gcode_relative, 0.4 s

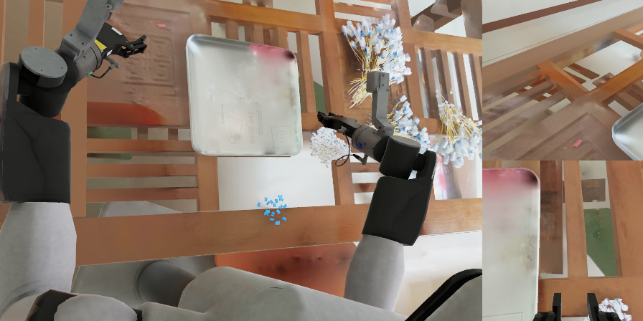R 509 -191 66, 50 23 -83, 30 -95 -8, 25. L 472 320 123, 80 -22 -56, -26 -97 1, 70. Camera 86 239 847, 27 -29 -92, 26 -90 36

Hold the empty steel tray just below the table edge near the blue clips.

T1 G91 G1 X6.9 Y26.8 Z-11.1 A0.1 B4.4 C0.7 S24.4
